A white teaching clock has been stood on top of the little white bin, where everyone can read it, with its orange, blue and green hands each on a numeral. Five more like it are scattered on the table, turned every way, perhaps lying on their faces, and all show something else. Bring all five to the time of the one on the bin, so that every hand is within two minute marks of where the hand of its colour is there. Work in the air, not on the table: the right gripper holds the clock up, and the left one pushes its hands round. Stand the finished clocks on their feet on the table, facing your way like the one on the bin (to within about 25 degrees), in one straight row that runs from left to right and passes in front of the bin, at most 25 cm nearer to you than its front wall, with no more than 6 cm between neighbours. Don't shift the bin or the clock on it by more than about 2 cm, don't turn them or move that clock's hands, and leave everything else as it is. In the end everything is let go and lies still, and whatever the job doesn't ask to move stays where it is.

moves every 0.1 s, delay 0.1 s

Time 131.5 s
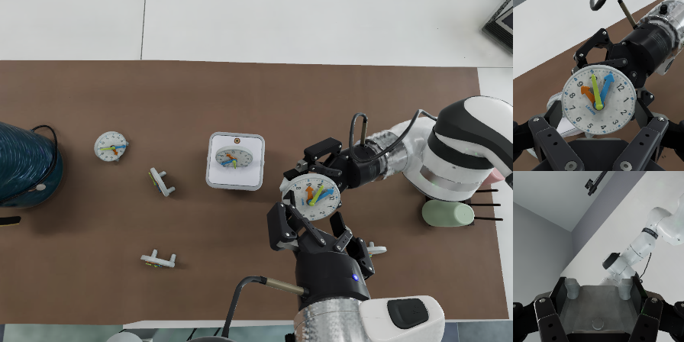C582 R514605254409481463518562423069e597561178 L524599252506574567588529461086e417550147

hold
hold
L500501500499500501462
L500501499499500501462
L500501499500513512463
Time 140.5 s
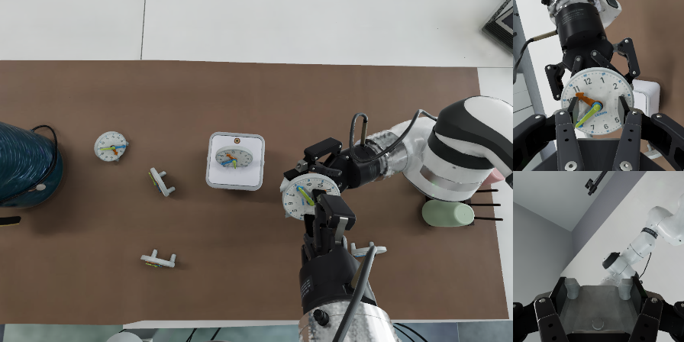C582 R514605254409480463518562423069e597561178 L525598251506575566485566426050e417550148

L496497499
L497497499
L497498499
L498500499
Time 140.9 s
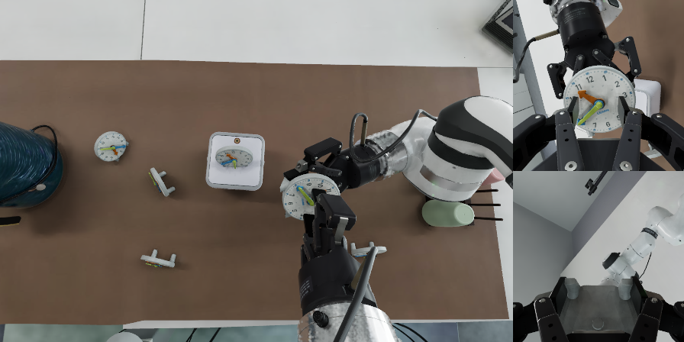C582 R514605254409480463518562423069e597561178 L525597251506575566485566427050e417550148

L498502499
L498503499
L498504500
L498503500
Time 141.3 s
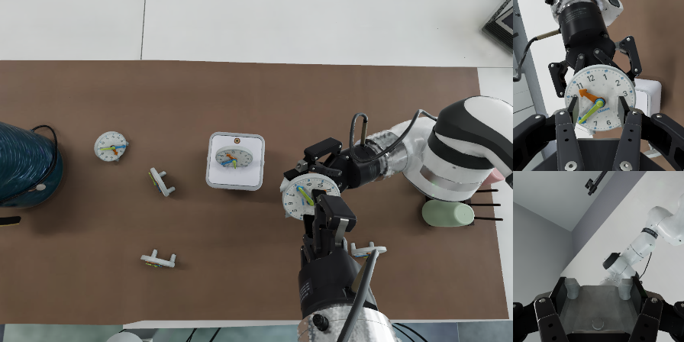C582 R514605254409480463518562423069e597561178 L524597251506574567485567427050e417550147

hold
hold
hold
hold
